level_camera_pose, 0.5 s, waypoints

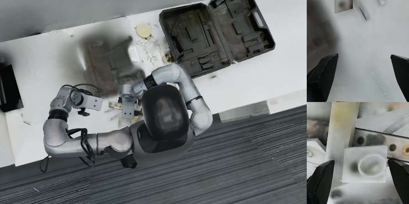R 44 982 167, 15 98 -10, -98 16 8, 64. L -131 947 145, 32 94 -8, -21 -1 -98, 66. Camera 1023, 14 97 17, 99 -14 0
R511745292515598490402516508064 L467737286532594492479499402066

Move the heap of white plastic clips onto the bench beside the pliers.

R511746292515598490402516507010 L467737286533594493479499402066
